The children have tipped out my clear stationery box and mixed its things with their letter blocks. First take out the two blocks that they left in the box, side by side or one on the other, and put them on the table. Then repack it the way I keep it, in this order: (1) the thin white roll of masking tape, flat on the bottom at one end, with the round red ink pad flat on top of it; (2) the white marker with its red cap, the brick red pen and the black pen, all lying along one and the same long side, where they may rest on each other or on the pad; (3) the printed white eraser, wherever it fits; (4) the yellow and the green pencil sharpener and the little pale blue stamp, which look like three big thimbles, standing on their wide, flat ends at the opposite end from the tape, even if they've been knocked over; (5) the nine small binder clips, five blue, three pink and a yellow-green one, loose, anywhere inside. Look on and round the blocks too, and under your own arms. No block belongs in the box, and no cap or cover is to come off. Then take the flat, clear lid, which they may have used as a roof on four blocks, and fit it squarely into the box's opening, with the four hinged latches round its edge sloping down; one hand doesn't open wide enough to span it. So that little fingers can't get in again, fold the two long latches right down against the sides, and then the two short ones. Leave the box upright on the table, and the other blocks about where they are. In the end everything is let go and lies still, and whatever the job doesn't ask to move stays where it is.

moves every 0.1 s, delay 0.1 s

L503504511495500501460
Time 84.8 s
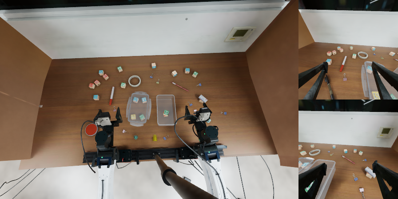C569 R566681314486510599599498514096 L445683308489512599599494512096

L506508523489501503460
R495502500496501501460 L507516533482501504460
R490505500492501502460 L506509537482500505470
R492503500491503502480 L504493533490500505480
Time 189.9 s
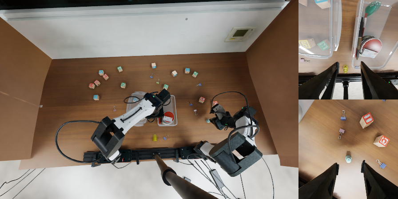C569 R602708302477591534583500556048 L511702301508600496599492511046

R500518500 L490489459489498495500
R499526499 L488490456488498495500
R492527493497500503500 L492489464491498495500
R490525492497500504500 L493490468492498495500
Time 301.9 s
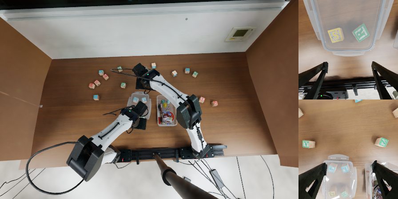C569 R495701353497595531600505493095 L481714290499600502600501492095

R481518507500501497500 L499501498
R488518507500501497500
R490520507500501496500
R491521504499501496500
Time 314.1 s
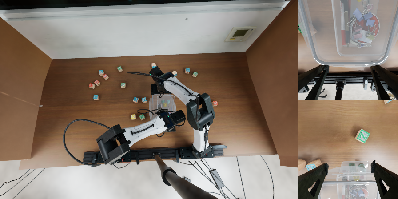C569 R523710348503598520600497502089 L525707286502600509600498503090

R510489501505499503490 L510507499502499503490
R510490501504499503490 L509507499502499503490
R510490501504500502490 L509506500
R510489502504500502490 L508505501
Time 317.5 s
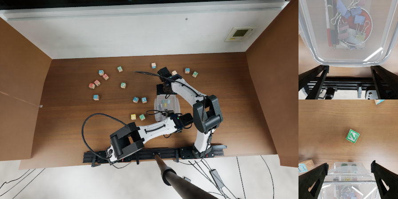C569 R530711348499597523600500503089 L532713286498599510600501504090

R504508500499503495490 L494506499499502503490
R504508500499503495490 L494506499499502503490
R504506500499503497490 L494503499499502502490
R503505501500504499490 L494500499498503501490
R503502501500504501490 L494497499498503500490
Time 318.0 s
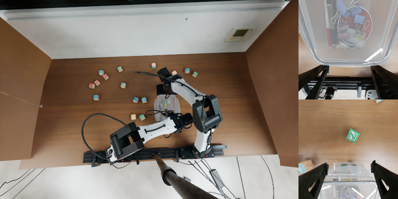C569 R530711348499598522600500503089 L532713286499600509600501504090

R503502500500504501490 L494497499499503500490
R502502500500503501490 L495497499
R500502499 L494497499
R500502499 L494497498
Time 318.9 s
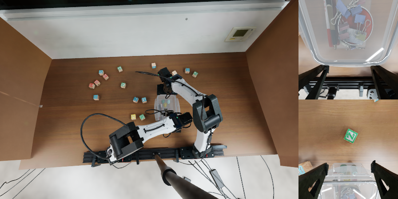C569 R531712348500598522600500500089 L531713286499600508600501501090

L500498500
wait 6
R498499500
R496499500 L500499500
R497501500 L500501500
R497503500 L500503500
R497505500 L499505499
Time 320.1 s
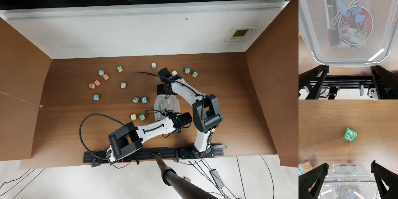C569 R531712348500597522600500499089 L531712286499600508600501500090

R497506499 L499507499
R497505499 L499506499
R498504499 L500505499
R498504500 L500504499
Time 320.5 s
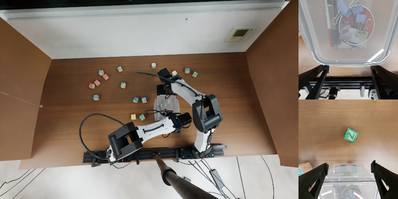C569 R530713348500597523600500499089 L530713286499600509600501500090

R498504500 L500504499
R498504499 L500504499
R498503499 L500504499
R498503499 L500504499
R499503499 L500503499
R499503499 L500503499
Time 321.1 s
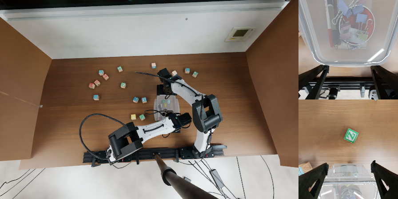C569 R530713348500597523600500499089 L530713286499600509600501500090

R499503499 L500503499
R499503499 L500503499
R499503499 L500503499
R499503499 L500502500
R499502499 L499502500
R499502499 L499502500
R499502499 L499502500
R499503499 L499502500
R499502499 L499502500
R499502499 L499502500
R499503499 L499502500
R499502499 L499502500
R499503499499499501514 L499502500499499500514
R499502499499499501507 L499502500499499500507
R499502499498499501505 L499502499499499500505
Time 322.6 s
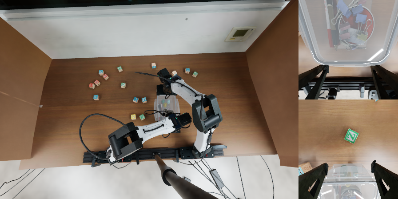C569 R530714349500597523600500499095 L531714286500600508600500501095

R501498497
R501496498
R501496498
R502497505502500499500
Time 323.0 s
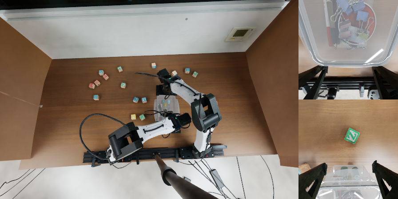C569 R530715348500597522600500499095 L531714286500600507600500502095

R502498512505500498500
R502496514507501498500
R501494515507501499500
R502484514509501499500
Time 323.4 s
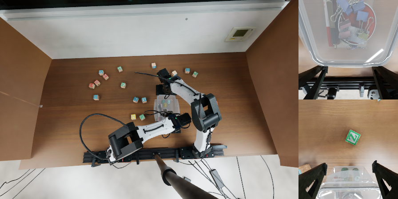C569 R529714349499597524600501500095 L531714286500600507600500502095

R502474516511501500500
R501460517511501500500 L500500496497500500500
R501446517511501501500 L500501491494501500500
R499441519512501502500 L501501488493501500500
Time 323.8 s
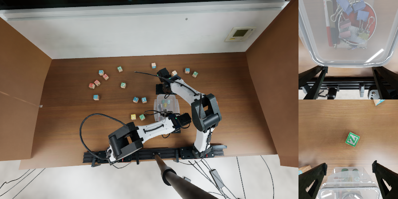C569 R529712350500597525600500499095 L530714285499600506600501502095

R505442508510500504460 L503499489494501499500
R513449492505499504460 L503496492495500498500
R515456484502498505460 L504495494496500497500
R519468478501498507460 L506488495497500495500
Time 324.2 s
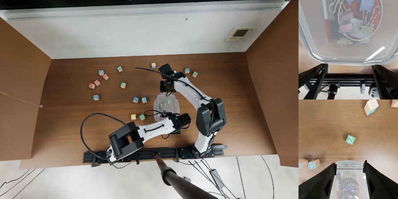C569 R531698348497596527600503500045 L530715283499600501600501502095

R521482470498497509460 L507481496499500493500
R523491463496496509475 L509474497500500491500
R522492463496495510492 L511462500501500490500
R521491463496494511500 L512453501501500490500
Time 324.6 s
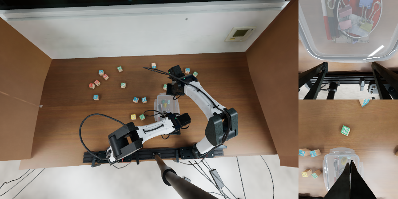C569 R540696337489597522599511500000 L530712281500600499600500502095

R520491463496494511500 L515449504502500490500
R519495464497494511500 L509449512503500488500
R518499463497493511500 L501452519503500488500
R518501464497493511500 L494453524503501489500
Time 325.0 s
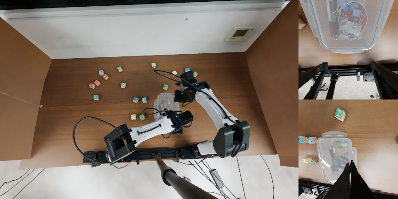C569 R548696325479597514598521500000 L531701283505600500600495502095

R508513475499494509500 L488465531503502488460
R498524487501494506500 L484478533503503488460
R492533494502495504500 L478488533503503489460
R494523495501497502500 L482494519501504492460
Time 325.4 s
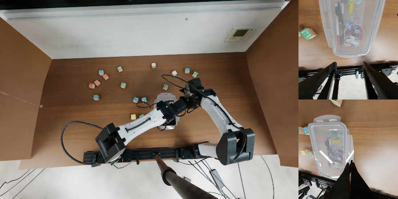C569 R551701319472595512596528502000 L526695293512599503599488505051

R496513495 L483494519501505492460
R497503498 L484492524502505490475
R497501500 L479490532503504488492
R497501500 L478493533504505488500
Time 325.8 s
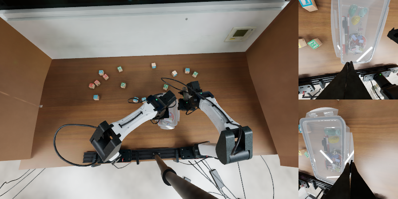C569 R550706318471595510596529503000 L519696303518598503598482505000

R497501500 L480497530504506489500
R498501500 L482499526503506490500
L488498516502506492500
L497505507502506493500
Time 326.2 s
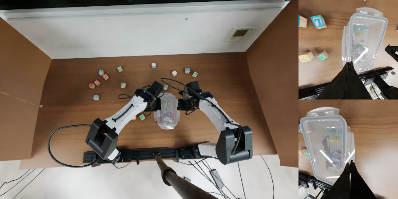C569 R550706318471595511596529504000 L511697314526596506596474505000

L504512500501505495500
L504516496500504497500
L503515497499503498500
L502514497499503498500
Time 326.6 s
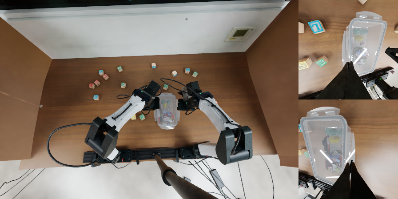C569 R549706318471595511596529505000 L511701316530595508595470502000

L503512497499502498500
L502511497499502498500
L503510497
L503510497
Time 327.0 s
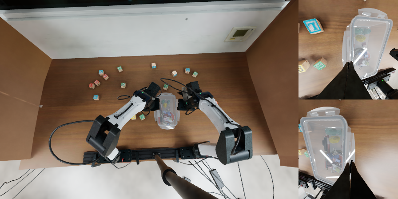C569 R549706318471595511596529505000 L512704316530595507595470501000

L503509497
L502507496
L502504496
L502502496
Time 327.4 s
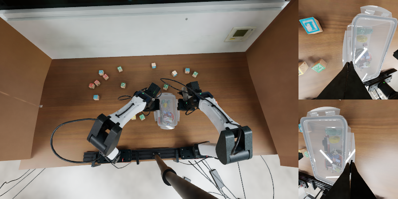C569 R549706318471595511596529505000 L512706316530595507595470501000

L502501497
L502501497
L502502497
L501501497
L501500498
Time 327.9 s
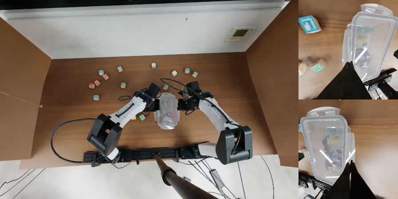C569 R549706318471595511596529505000 L512706315531595507595469501000

hold
hold
hold
hold
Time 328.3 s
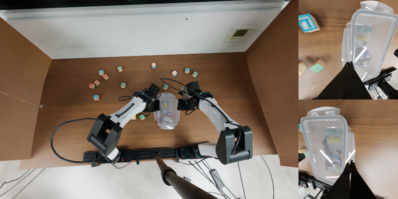C569 R549706318471595511596529505000 L512707315532595506595468500000

R500506497497500500500 L499507499499500501500
R499513495494500499500 L498515498497500502500
R499513495494500499500 L497515497497500503500
R500517494493500499500 L497517496496500503500
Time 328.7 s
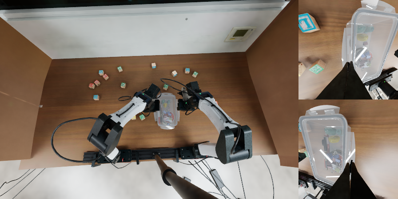C569 R549708317471595508596529504000 L512709315531595504595469501000

R501516495493501499500 L497515497496500503500
R501517494492501499500 L497515498496500503500
R501515495493501499500 L497515497496500503500
R501511496494501499500 L498510498497500502500
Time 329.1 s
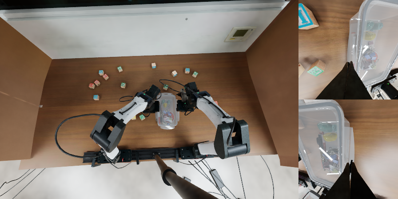C569 R549712316472596503596528503000 L511713314528596501596472501000

R499508497496501499500 L502506499
R496506498497501499500 L505504499
R494505498 L508503500
R494505499 L510501501
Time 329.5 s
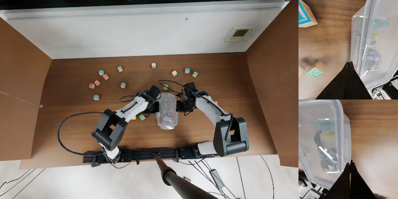C569 R548713316472596502596528503000 L511715313527596499596473501000

R497505499 L509500502
R499505499 L507497505
R499504499 L506496507
R499504499 L506496507
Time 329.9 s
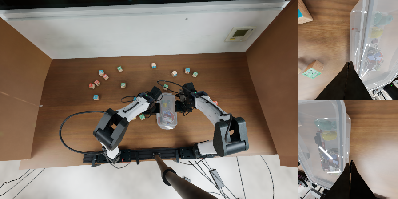C569 R547713316472596501596528503000 L512716312527596498596473500000

R499504500 L506496507
R499504500 L506495507
R499503500 L505495506
L505495505
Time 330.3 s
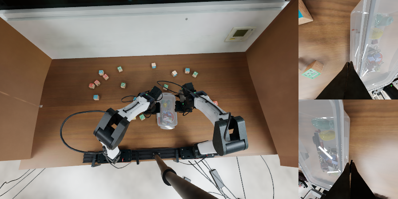C569 R548714315473596500596527502000 L512716312526596498597474502000

L505495504
R498499501 L504496503
R498499501 L504497501
R498499501 L503498500
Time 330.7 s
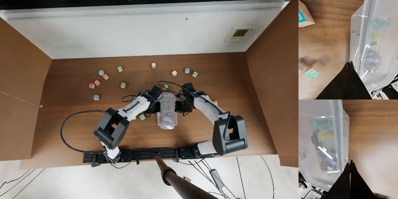C569 R548714315474597500597526501000 L513715314526597499597474503000

R498499501 L503498500
R498499501 L503498500
R498498501 L503498500
R498498501 L503498500
R498499501 L503498500
R498498501 L503498500
R504500501501500498500 L503498500
R511501501501500493500 L503498500
R513495503504500492500 L496500500501500503500
R515488506507501492500 L489502499501499507500
R513477508512501493500 L486497500503499507500
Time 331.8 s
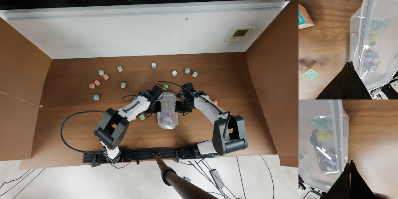C569 R549714316477597500597523501000 L514714314526597500597474502000

R512466511517501495500 L483492502505498507500
R507455507517502496500 L483482504507498505500
R501451500514502496500 L484471506510497503500
R495466488513503496500 L486470508509500503500
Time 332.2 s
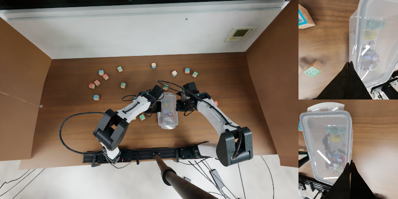C569 R547702316474596513597525507000 L514710314527596503596473501000

R491481481514505497500 L487475507507502504500
R492497471512508497500 L487483506504505505500
R500507472507509496500 L485490503503505506500
R500508475508511496500 L487493506504508506540
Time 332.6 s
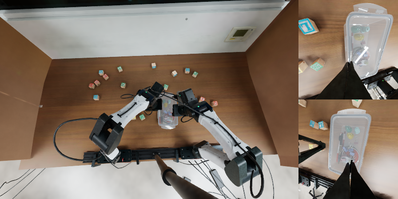C569 R539696309469592524595529513000 L515703316529596506596471497000

R497506476510511496500 L488496507504511506540
R494505472512511497500 L489498508504513506540
R501505482511513497500 L488503506502511506540
R501505484512514497500 L488509505500512507540
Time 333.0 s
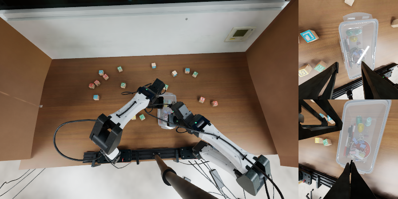C569 R530697296465588532593531517000 L517698318530595508594471484068

R498505484513515497500 L489510505500513506528
R495504481515515499500 L490509507501514506513
R502503492514516499500 L488509506500512506505
R505514501515517499500 L489509507501514505500
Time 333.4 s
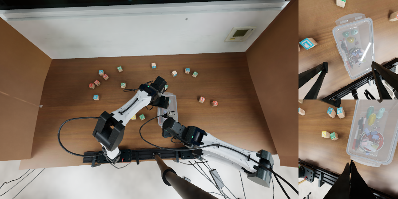C569 R522698285463585538593532520000 L519697320530595505592472471095

R503525506515517500500 L490510509501517505500
R508528507513515498500 L490511507501515505500
R516519511511514496500 L492511508501518504500
R518506516510512497500 L492511509501521504500
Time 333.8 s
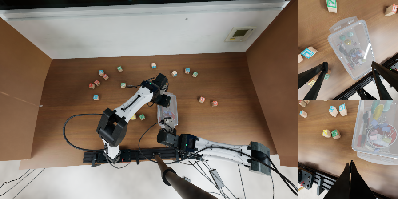C569 R518704282463581545593533517000 L521697322532595502587472458095

R516501516509510497500 L494511512502524503500
R516501515508508496500 L495511512503525503500
R515502514508507496500 L495511511503526502500
R515502513507507496500 L496511511503526502500
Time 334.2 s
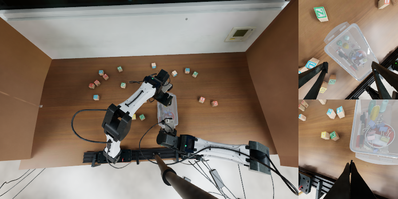C569 R519705283464580548593533514000 L525697326533594497572473436095

R513501512507506497500 L495511511503526501500
R510499511506505498500 L496512512503526501500
R507498508504504499500 L495512512503526500500
R503497505503502500500 L496512512503526500500
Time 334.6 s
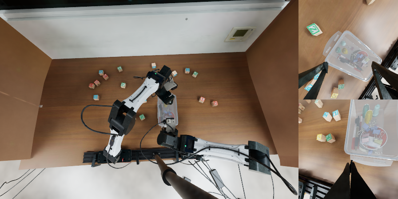C569 R522706285469579553595530512000 L529697330535593493553474419095

R501497503 L495512511503526499500
R501499502 L495512511503524499500
L492512508502519500500
L490515505502514501500
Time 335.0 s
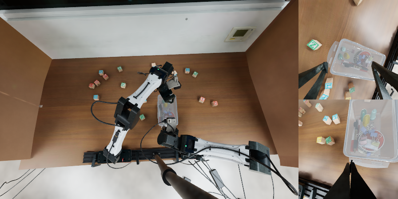C569 R522705286469578555595530511000 L532697333537592488531476408095

L489517502501511502500
L489519500500509502500
L490521501500508502500
L490521500499508503500
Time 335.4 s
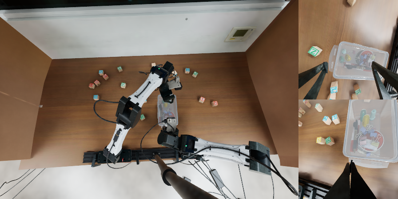C569 R522705286469578555595530511000 L533698334539591488521478405095

L488520498498506504500
L488518498498504504500
L487514499498502504500
L487513499497501504500
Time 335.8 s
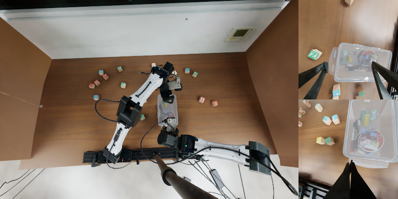C569 R522705286469578555595530511000 L533700334539591486516479404095

L487513499497500505500
L487513499498500505500
L487513499498500504500
L488511499498500504500
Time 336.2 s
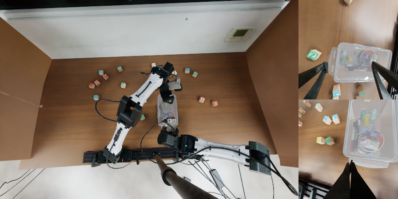C569 R522705286469578555595530511000 L533700333538591485515478404095

L490509500498499504500
L493506500499499503500
L497505499
L498503499
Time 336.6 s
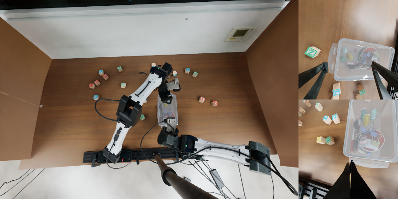C569 R522705285469578554595530511000 L530703333536592484516477404095

hold
hold
hold
R505507502499500496500 L501503502
R509515503498501492500 L502506504
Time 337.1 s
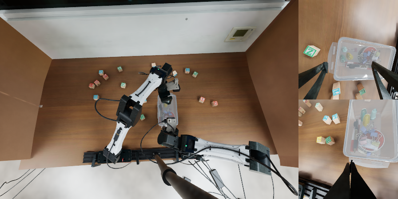C569 R522705286469578554595530511000 L530703333535592484517477404095

R508514503498500492500 L502506504
R507516500497499491500 L501509502498500501500
R505514498497499492500 L500509501498500501500
R505515498497499492500 L500509501498500501500
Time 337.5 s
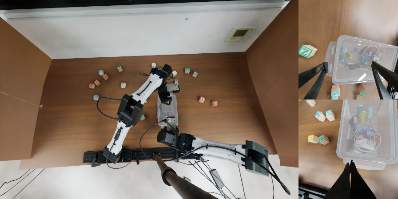C569 R525709286476581553597522510000 L530707333533592481517475405095

R505513498498500493500 L500506501499500501500
R504511498498500494500 L500506500499500501500
R503508499499500495500 L501503501
R502505502 L501501498
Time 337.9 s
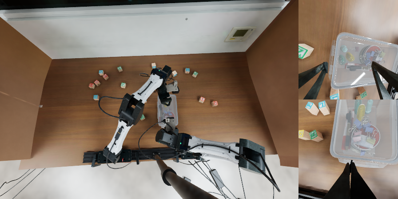C569 R526713286481584551598516510000 L529710333532593480518473405095

R501503505 L502500495
R501502508 L502500492
R501503507 L503497493
R501502505 L504493495
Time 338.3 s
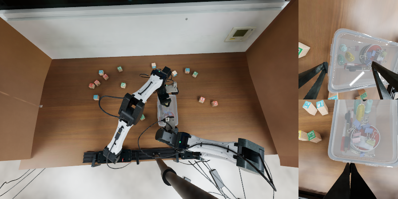C569 R526713287482584551598516510000 L529712332531593478518472406095

R501502504 L503493496
R502501504 L503493496
R502500504 L503493496
R502500504 L503494496
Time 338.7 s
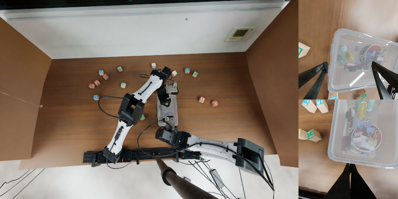C569 R526714287481585549598516511000 L529712332531593479518472406095

R502500504 L503494496
R502500504 L503494496
R502499504 L503494497
R502498504 L503494497
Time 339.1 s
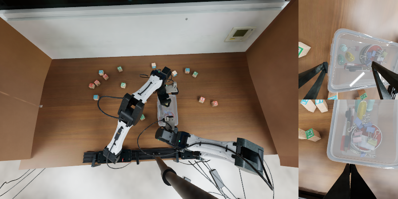C569 R526715287482585549598515511000 L529712332531593480519473405096

R501498504 L503494498
R501498504 L503495498
R501498504 L503495498
R501497504 L503495498
